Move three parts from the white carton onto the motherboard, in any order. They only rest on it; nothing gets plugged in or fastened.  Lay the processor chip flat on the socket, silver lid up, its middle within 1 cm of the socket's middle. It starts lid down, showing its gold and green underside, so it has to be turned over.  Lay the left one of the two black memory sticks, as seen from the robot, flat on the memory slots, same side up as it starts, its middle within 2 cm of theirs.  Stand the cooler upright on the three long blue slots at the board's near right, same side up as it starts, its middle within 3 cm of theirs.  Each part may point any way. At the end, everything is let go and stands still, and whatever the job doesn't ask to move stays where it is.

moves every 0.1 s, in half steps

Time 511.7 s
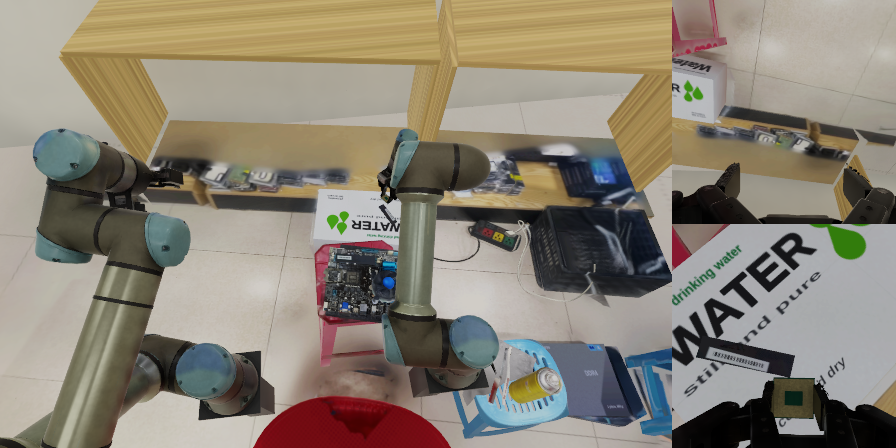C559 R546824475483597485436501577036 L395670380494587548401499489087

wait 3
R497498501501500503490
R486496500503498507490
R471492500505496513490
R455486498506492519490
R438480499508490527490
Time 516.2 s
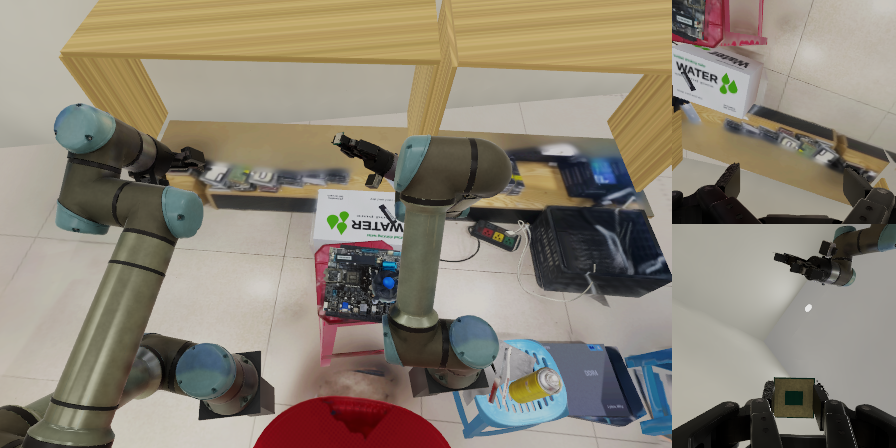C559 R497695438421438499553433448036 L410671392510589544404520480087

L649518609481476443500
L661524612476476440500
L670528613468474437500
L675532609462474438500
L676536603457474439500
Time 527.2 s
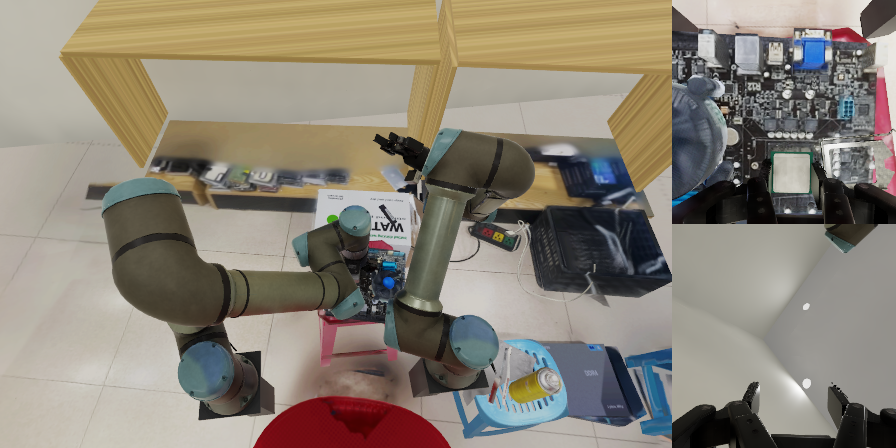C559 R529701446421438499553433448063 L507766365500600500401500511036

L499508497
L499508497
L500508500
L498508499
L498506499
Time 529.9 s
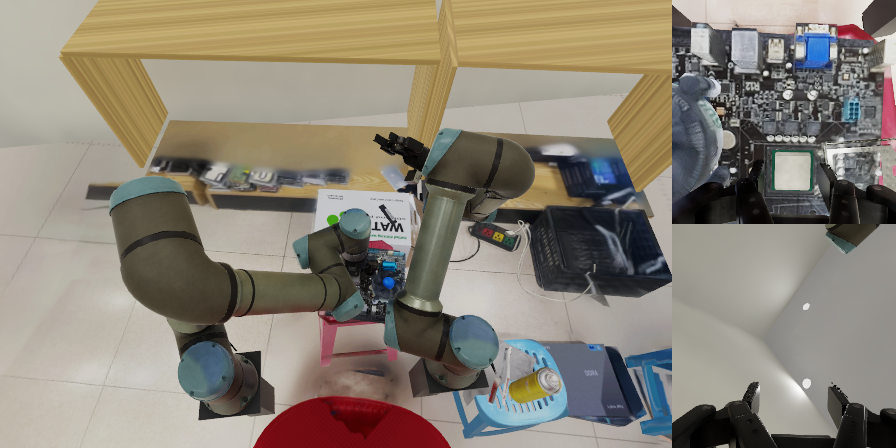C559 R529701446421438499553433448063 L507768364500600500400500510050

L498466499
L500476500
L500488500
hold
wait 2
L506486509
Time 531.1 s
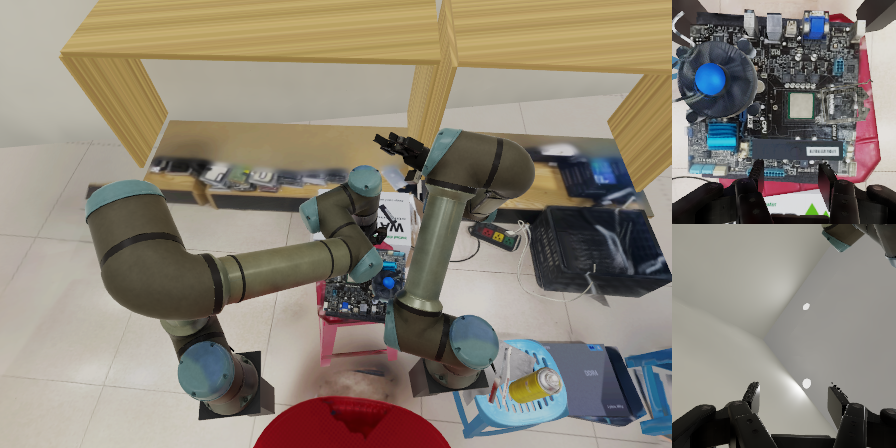C559 R529701446421438499553433448063 L512744379500600500400500510050

L504456529
L500488507
hold
hold
hold
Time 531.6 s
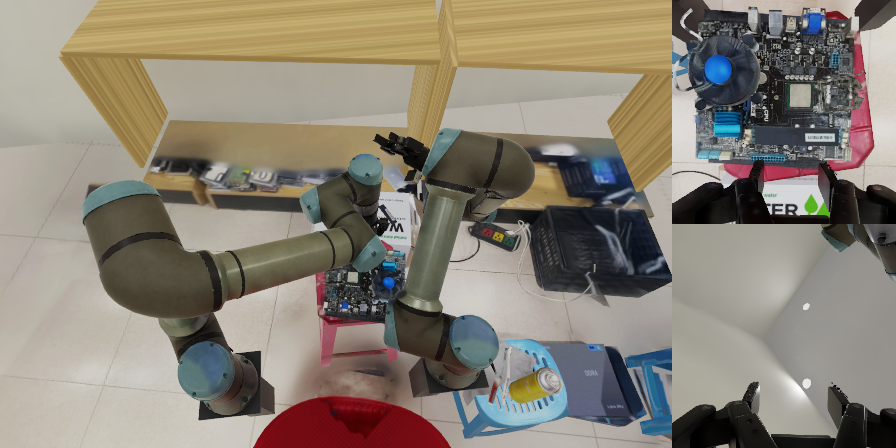C559 R529701446421438499553433448063 L513740382500600500400500510050

hold
hold
hold
hold
hold
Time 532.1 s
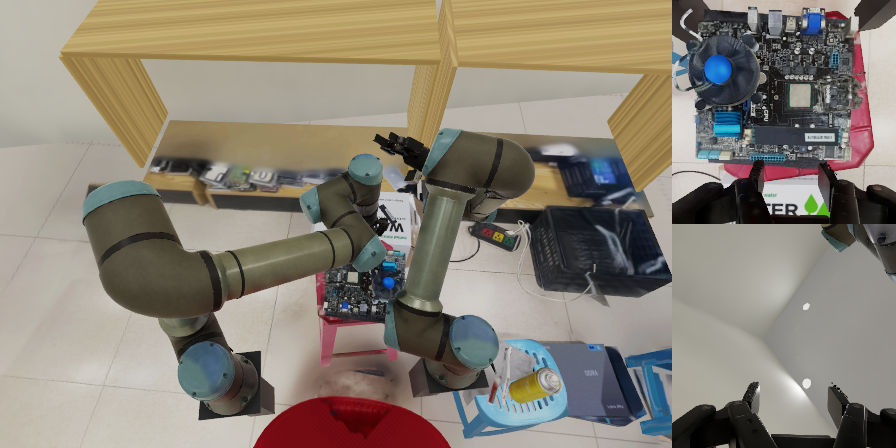C559 R529701446421438499553433448063 L513740382500600500400500510050

hold
hold
hold
hold
hold
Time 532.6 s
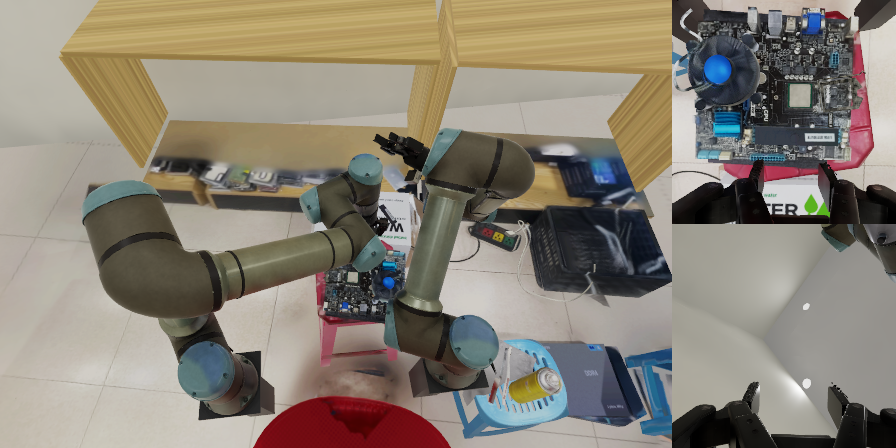C559 R529701446421438499553433448063 L512740382500600500400500510050

done
